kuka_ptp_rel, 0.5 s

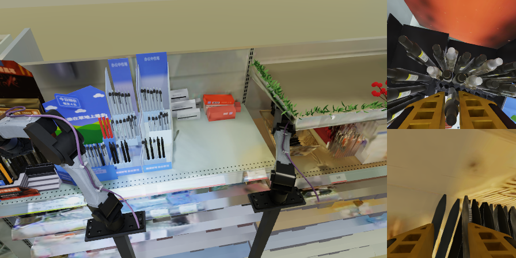R joints -24 178 157 -67 38 59, 453 -624 33, -22 -58 -79, -96 -1 28, 30. L joints 58 104 88 -48 23 38, 288 642 294, 54 13 -83, 24 -97 1, 9. Camera -507 117 1004, 74 -13 -66, -18 -98 0

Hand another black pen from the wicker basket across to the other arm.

R: PTP_REL {A1 0.00, A2 0.05, A3 0.02, A4 0.03, A5 0.00, A6 0.00}
R: GRIP(31.0)
L: PTP_REL {A1 -0.09, A2 0.19, A3 -2.32, A4 2.58, A5 -0.08, A6 -0.19}
L: GRIP(0.0)
